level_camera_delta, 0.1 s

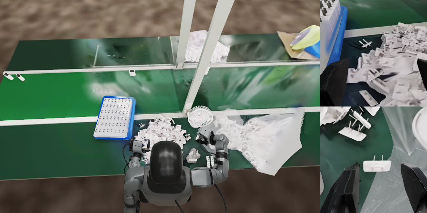R 261 1097 351, -58 74 33, 51 2 86, 47. L -99 1028 313, 15 34 93, 99 -3 -15, 80. Camera 1132, 1 89 46, 100 -1 0

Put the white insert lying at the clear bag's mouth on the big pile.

R492515502499500501499
